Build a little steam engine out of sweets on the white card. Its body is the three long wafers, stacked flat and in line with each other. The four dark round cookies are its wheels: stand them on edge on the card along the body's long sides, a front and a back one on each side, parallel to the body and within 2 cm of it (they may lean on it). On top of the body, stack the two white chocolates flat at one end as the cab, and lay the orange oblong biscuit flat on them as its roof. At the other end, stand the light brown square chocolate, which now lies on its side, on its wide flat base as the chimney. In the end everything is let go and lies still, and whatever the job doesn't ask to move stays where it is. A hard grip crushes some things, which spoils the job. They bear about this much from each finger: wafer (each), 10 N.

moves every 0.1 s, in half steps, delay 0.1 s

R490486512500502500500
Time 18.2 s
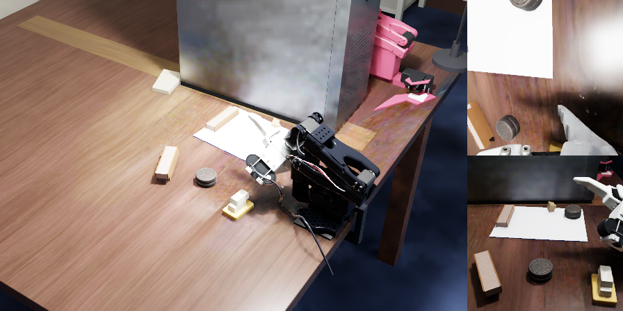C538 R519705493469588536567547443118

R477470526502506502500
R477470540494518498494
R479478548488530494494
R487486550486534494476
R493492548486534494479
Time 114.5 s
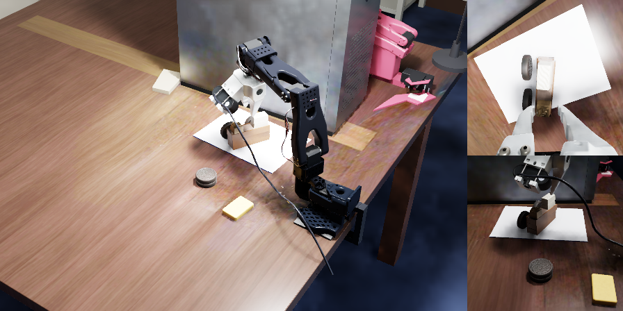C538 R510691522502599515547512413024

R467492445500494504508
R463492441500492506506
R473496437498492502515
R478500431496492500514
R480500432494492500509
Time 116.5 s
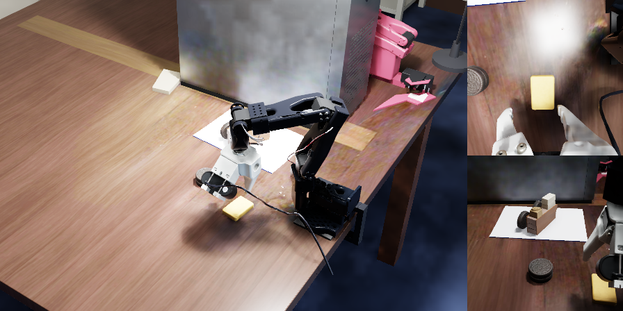C538 R505701471506600508574501433048

R504512492
R504512492500494502500
R504512492500494502500
R502508494
R500502496
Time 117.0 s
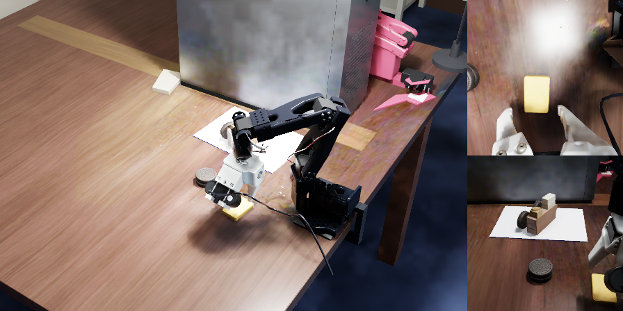C538 R506704470506599508577501436048

hold
hold
hold
R498514502
R500526506500504500500
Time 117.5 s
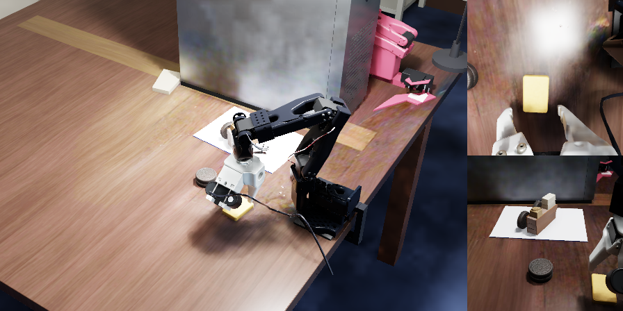C538 R506704469505600508577502436048

R502528506502506496500
R502524506502504496500
R502518506
R502514506500504498500
R502514504
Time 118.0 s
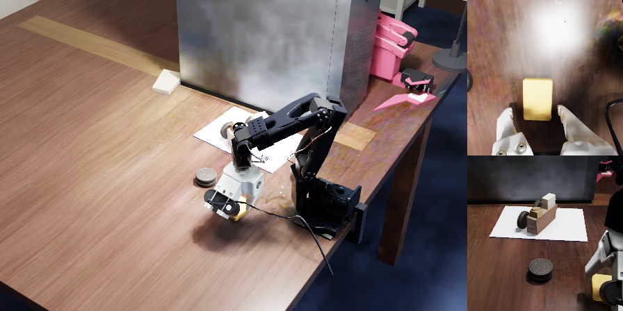C538 R506710470504600509576503435048

R502516504
R502516504
R502512504500504496500
R502508504500504496494
R502504502500502498494
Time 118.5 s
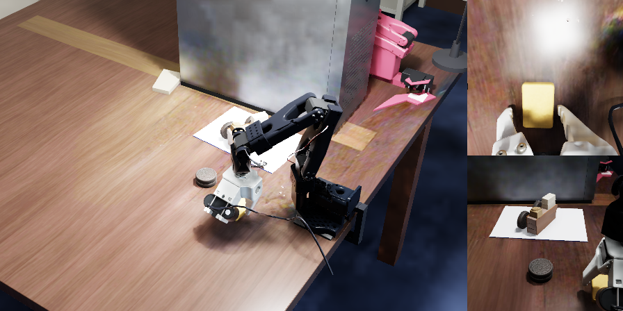C538 R505713470505600509576502434047

R502502502500502500488
R500502502500502500488
R500500502500502500488
R500500502500500498488
R502500500500500498490
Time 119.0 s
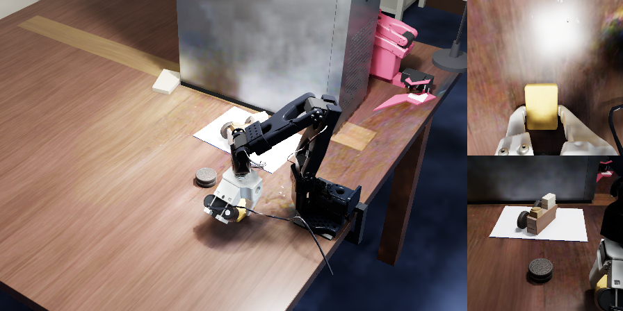C538 R506713471505599509575502434034

R502500500500500500494
R502500500500500500494
R500500500500500500494
R500500500500500500504
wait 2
R498480502500502500500
R492460504500506502500
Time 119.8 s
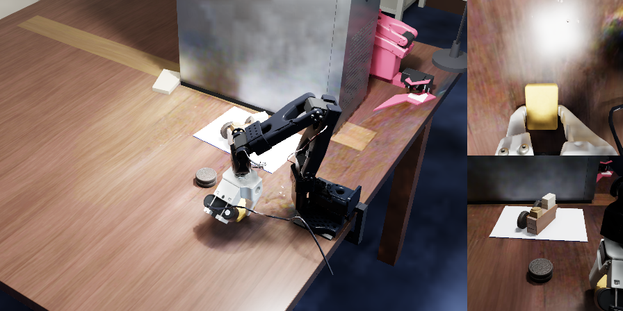C538 R506713471506599509575501434033

R486442516498508506500
R481432526498508506500
R477430546498512504500
R475432561500516504500
R483450568502518508500
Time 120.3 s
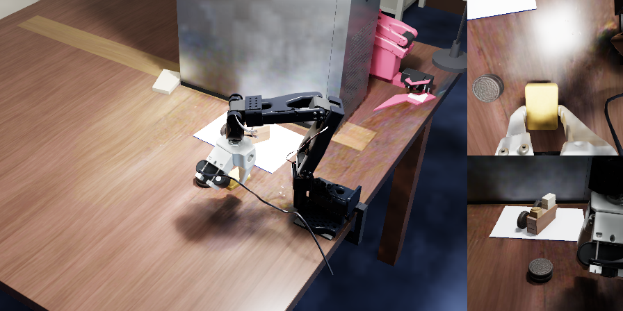C538 R502697478505600507568502427033

R491464566504514510500
R495470558504512510500
R499476560506512510500
R505480566508510508500
R509482564508510506500
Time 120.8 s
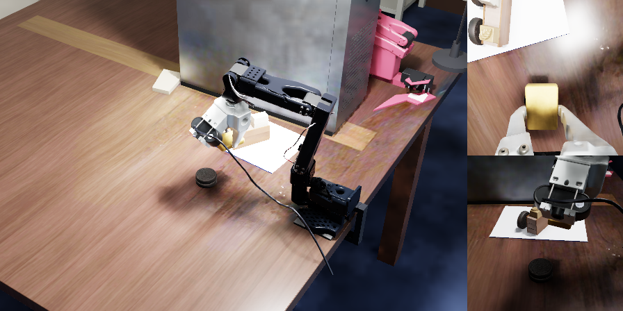C538 R500689495497599511559511420033

R515486564508510504500
R519490566508510504500
R521492566510510502500
R529496563506510498500
R537502561502512494500
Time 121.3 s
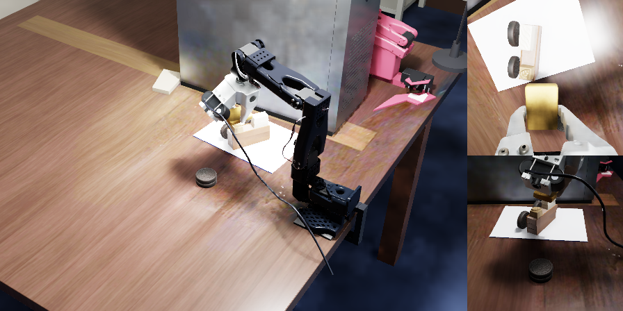C538 R505686511496598518551517416033

R535504555500512494500
R533512547498510494500
R529518539498510494500
R525516533498510496500
R516510522
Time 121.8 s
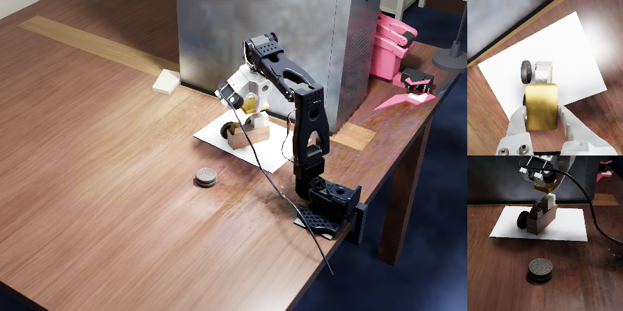C538 R513689523503599516543514411033

R510514512496502496500
R506518506492502496500
R504518504492502496500
R504514506494502496500
R504506504
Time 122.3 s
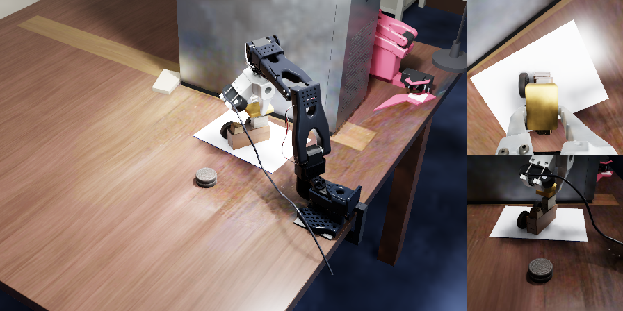C538 R516693526507599511541507409033

R500506502498500498500
R498510500498498498500
R498512498496498498500
R496512498
R496510500498498498514
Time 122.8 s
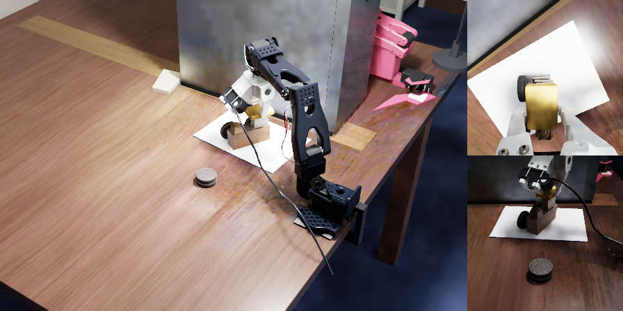C538 R516695526508599509540505408033

R498504500500498500512
R498502500500498500509
hold
hold
hold
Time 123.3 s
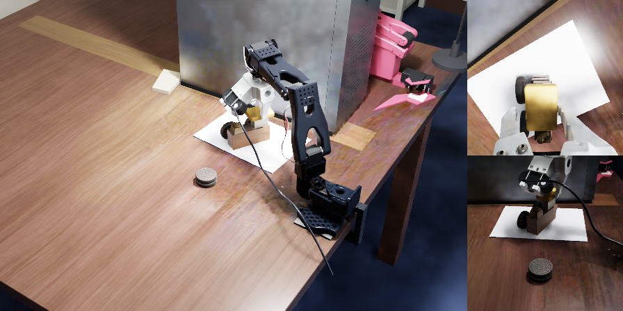C538 R516696526509599508540504408043

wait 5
R500496496
R500492492
R494478492508498504500
R488462494518498510500
R472460481520508514500
R459464469516520518500
R457476467516518522500
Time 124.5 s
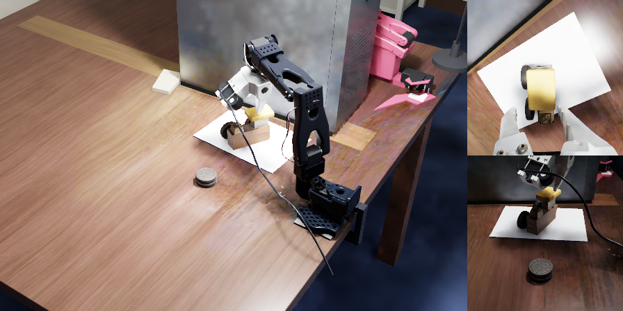C538 R512690523502598517536516408043

R463488469517516524500
R469494469515516526506
R473496469513516528506
R475498469511514530506
R477498471509514530500
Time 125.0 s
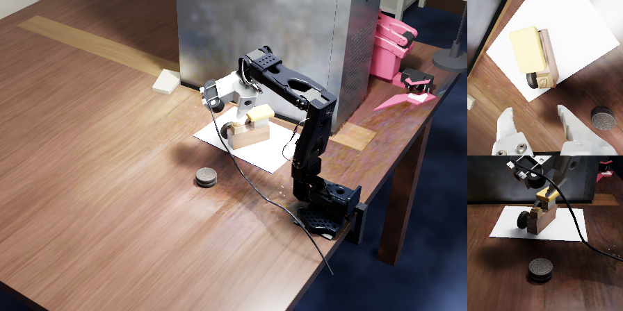C538 R503688516483593532514534407048

R477500471507514530500
R479502472505512532500
R481504472503512532500
R483504472499512532500
R483504472499510534505
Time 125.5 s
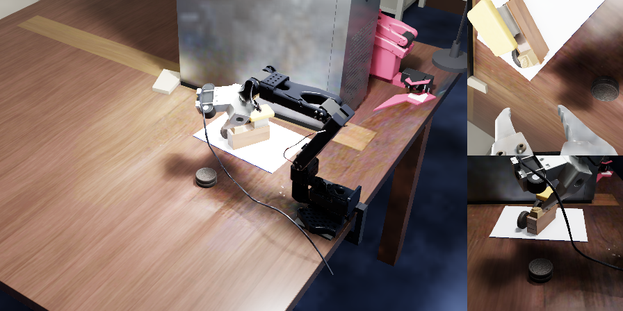C538 R497689509462584540490539409050

R483506472497510534505
R485508470493510534500
R487508470493508534500
R487510470491506532500
R487512472489506532500
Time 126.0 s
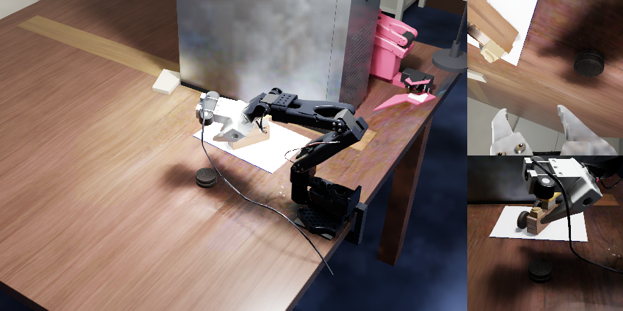C538 R493691502442571541471529409053

R487514470487504532500
R489516470485502532500
R491520470485502530500
R491522472485500528500
R494516480490498518500
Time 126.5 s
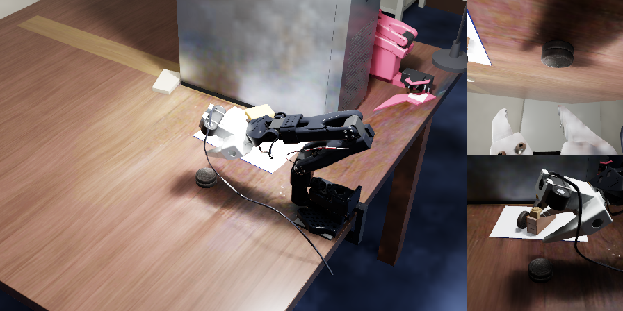C538 R490695494425555536462508408053

R496516486494498506500
R496516488496496502500
R498518490
R498516492498498500500
R498516492498498502500
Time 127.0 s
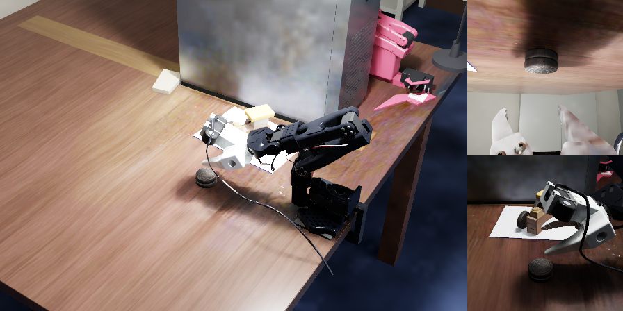C538 R488698491420551532464502407053

R500518492496498500500
R500518492
R500512494
R502508496
R502504498
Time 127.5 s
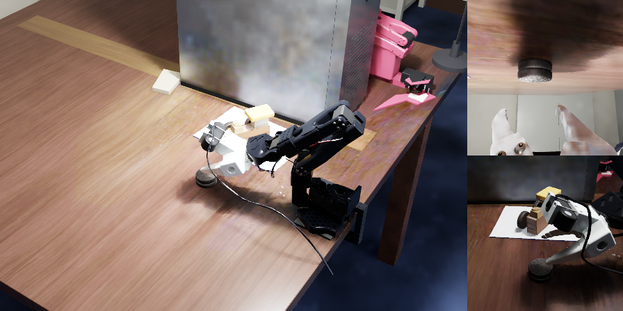C538 R488701490419551530465500406053

hold
hold
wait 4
R494512506502500502500
R488520510502502504500
R492522510
